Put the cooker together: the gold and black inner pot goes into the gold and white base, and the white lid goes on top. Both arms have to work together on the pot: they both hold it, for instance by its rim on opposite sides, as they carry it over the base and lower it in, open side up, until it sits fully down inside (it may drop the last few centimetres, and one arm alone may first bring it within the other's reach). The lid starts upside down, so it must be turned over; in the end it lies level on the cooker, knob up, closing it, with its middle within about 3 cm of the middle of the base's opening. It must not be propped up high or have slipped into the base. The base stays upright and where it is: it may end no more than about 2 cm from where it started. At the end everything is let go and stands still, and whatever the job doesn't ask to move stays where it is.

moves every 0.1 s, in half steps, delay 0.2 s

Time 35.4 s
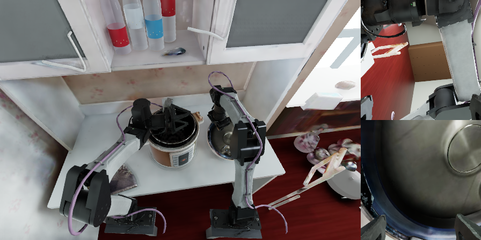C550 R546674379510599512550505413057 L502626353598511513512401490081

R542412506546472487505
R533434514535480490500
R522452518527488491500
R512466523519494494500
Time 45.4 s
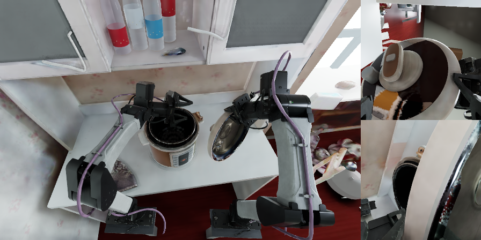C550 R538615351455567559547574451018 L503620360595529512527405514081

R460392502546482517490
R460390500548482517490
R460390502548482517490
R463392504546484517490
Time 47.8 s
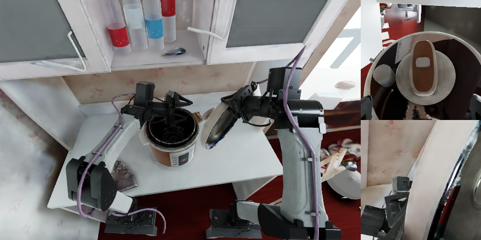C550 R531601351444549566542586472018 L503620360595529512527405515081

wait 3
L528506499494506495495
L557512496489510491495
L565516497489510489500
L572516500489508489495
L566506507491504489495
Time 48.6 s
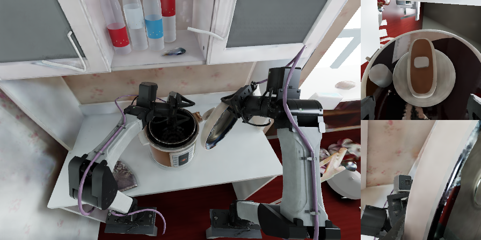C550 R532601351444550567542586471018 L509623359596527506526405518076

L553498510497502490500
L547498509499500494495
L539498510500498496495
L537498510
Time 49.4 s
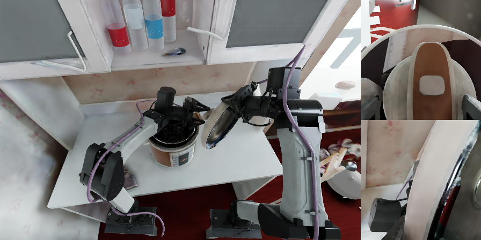C550 R532601351445550567542586471018 L522627359597524502522405523064

L525488509
L523486508
L521486508
L521486508
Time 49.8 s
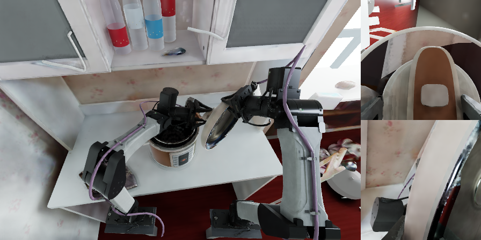C550 R532601351445550567543586471018 L525627360597523503522405523063

L515484508
L511484507
L507484507
L507484507
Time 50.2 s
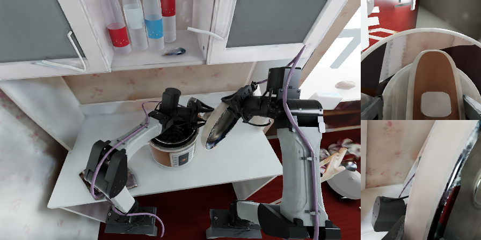C550 R532601351445550567543586471018 L526628360597523503522405523063

L507484507
L508484505506500499460
L506486505504500498460
L504498502500500500460
L502502500500500502460
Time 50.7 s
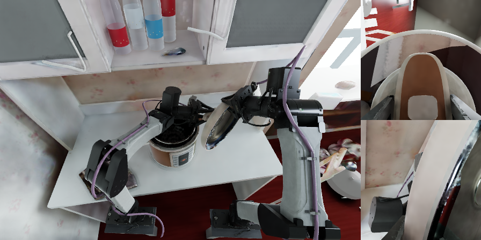C550 R532601351445550567542586471018 L527626361598522503521404521042

L502502500500500502460
L502502500500500502460
hold
hold
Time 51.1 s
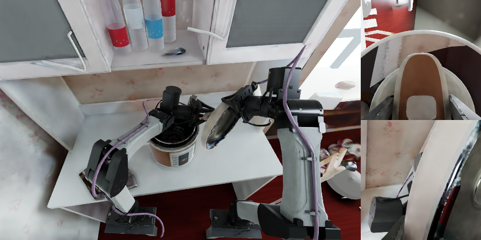C550 R532601351445550567542586471018 L527625361598522503521404521042

hold
hold
hold
hold
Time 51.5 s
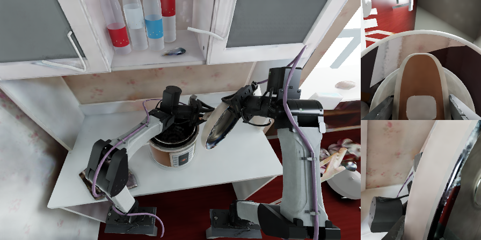C550 R532601351445550567542586470018 L527625361597522503521404521042

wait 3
R498500500502498500526
R498500500502498500526
R498500498500498500521
R501510494 L496492504
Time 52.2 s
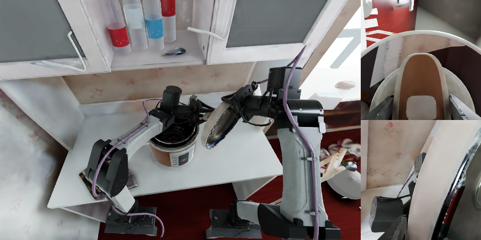C550 R532600352445548568542587474043 L528627360597524503523405522042

R501510494 L496490504
R501510494 L496492504
R512500479 L496492504
R521490468 L496492502
R527484459 L498492502
R524488466 L498494502
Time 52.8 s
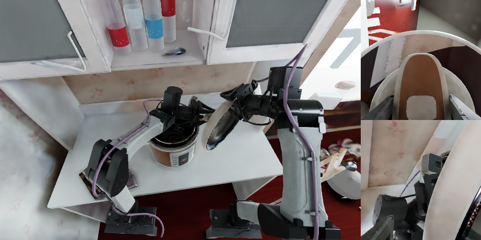C550 R532599351444548568543587474044 L528627360597524502523405522042

R519494474494500499505 L498496502
R516500478492500501505 L498496502
R516504480490502501500 L498496502
R516508482486502503500 L498496502
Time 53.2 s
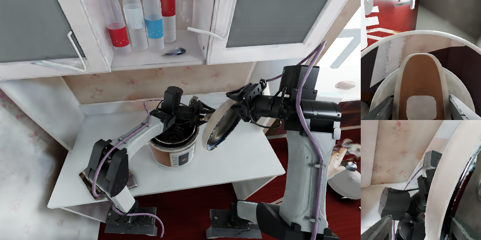C550 R536594346444546569543587478050 L528626360597523502522405522042

R516522484480502502500 L500490498
R525566489459508504500 L501456492509504489490
R530594499445512504500 L503416488520508480490
R532602503439514506500 L506402485523510476490
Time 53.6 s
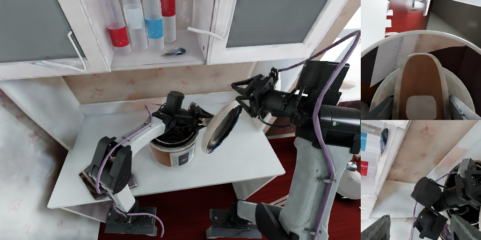C550 R535581342441531574546589499050 L528639362594534504531411532042

R528604503437514507500 L506406485523510476490
R525608507437514507500 L504410484522510478490
R523612508435514509500 L503420486520510482490
R525610511437516509500 L503440492516506486490
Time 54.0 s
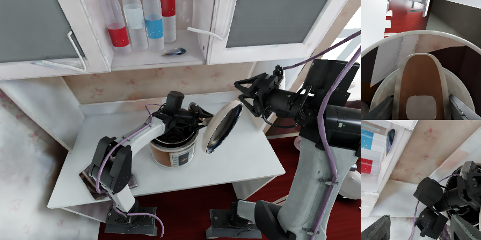C550 R536580341440531574547588501050 L528634361595530504527408530042

R525610513437516509500 L502466500511502491490
R527610513437518507500 L501496508
R523604508439516508500 L501518512498494504490
R517586496447514506500 L500526516493492507490
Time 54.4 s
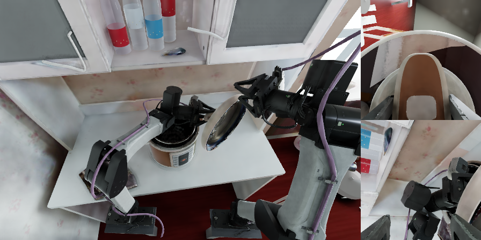C550 R537583343441534573546589496050 L528623358598520500520404519042

R508562479459510506500 L500526516493492507490
R499542470469506505500 L500526516493492507490
R497532472477502504500 L501526514495494508490
R495524475481500504500 L501524510495496506490
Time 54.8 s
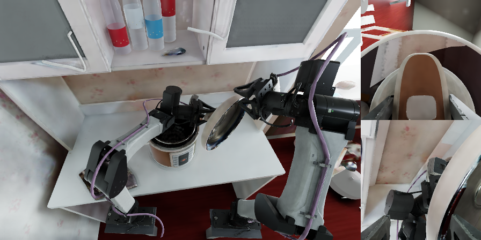C550 R540590345444544570544587480050 L528624359598521501520404519042

R494516479488500503500 L501520508496498504490
R496510483492500503500 L501514506
R495504489 L502512504
R497502494 L502508502
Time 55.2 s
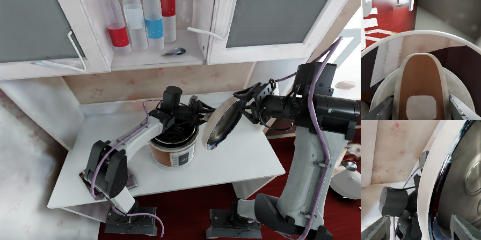C550 R540593343445548568543586473050 L528625360597523503521405522042

hold
hold
L500496498
hold
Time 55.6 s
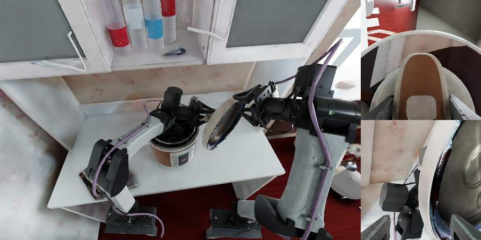C550 R539594342444549567542586472050 L528627360597523503522405523042

R500498502
R500496502
R498496502
R498496502
R500496502
R500496502
R513498493507504491500 L483474492506496499490
R526498485514510481500 L465450486510490499490
R530500479517512476500 L458438481510486499490
R539510478516512467500 L449416468520484500490
R546520487512512461500 L446400458528484499490
R548528499508510463500 L452410457528488501490
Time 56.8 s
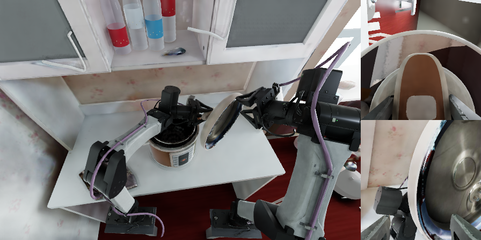C550 R542593338451548572547585476050 L524623361597524509522405521042

R556542506503508456500 L454418459534488504490
R562550507499506450500 L451428467539484508490
R563562511494500443500 L450442475545484513490
R561572514490494441500 L450448481549484515490
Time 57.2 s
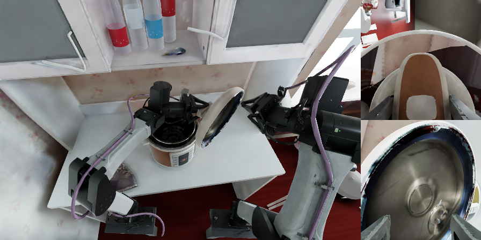C550 R549598338463555575560576475050 L518611354596522515521403506042

R552580524488486442500 L451456485552486518490
R545586533486480446500 L453464489552488520490
R533560528490484459500 L467474492540490516490
R522556537492480463500 L468480495538492518490
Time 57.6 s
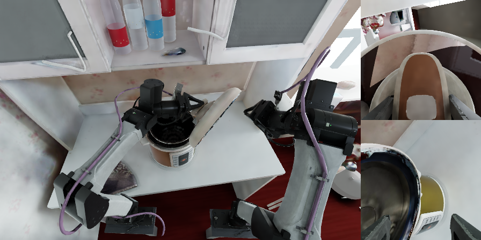C550 R556610340474567569578557474050 L512606351594525524529405486042

R513556546492476463500 L468482495540492518490
R509552543491478467500 L470482495537494516490
R511536531494486477500 L464480494540494520490
R512516515500494484500 L460478494546496523490
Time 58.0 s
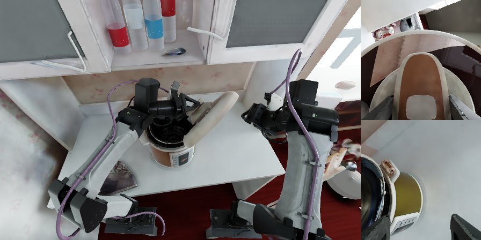C550 R558618346476574562588544481050 L508607351591530528537411474042

R510506505501496488500 L456480495549496527490
R506504501499498492500 L454486495551496532490
R504506498499498494500 L456492497551496536490
R504506498499500494500 L458500500548498539490
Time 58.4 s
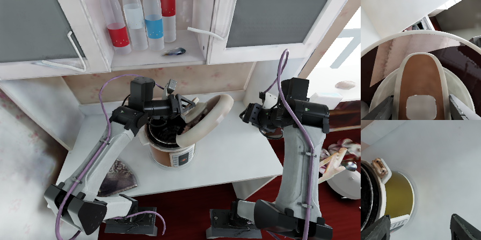C550 R559620348478575562590540483050 L503607351587535535547422460042

R504506498 L460506502544498543490
R502504498 L459510504542498545490
L463516508539498546490
L464524514535498548490
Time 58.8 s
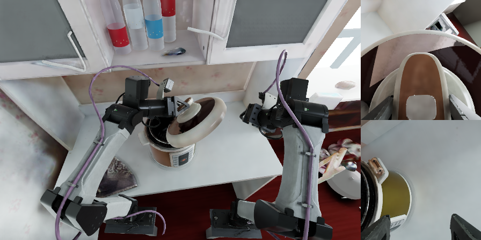C550 R560621348480576561591538483050 L497609352580543542560440447042

L466532519533496552490
L465538522531496554490
L467546529529496553490
L471550531527496551490
